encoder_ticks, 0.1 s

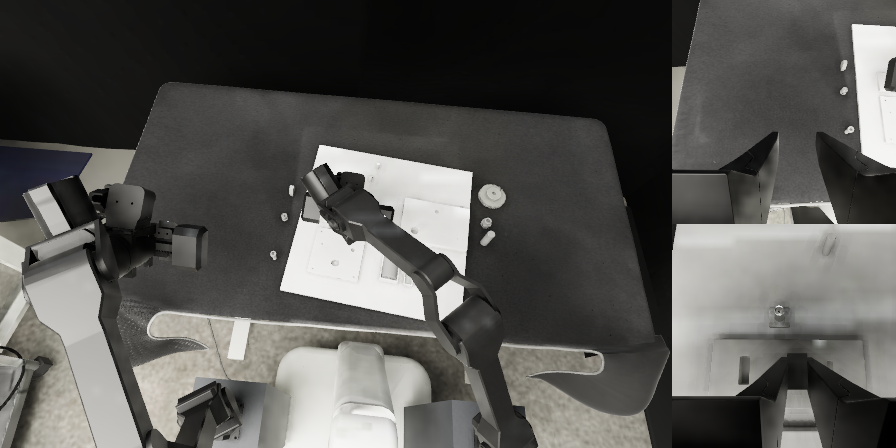R joints 41 131 105 -42 23 43, 439 45 38, 52 -7 -85, -11 -99 1, 10. L joints 31 67 78 -67 21 27, 266 337 262, 63 -4 -77, -5 -100 1, 25. Camera 19 55 854, 43 2 -90, 8 -100 2
2519,3535,3241,1571,2313,2539,10,2399,2809,2934,1287,2289,2357,25

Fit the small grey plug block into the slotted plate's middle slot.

2519,3536,3236,1578,2311,2540,3,2399,2809,2934,1287,2289,2357,25
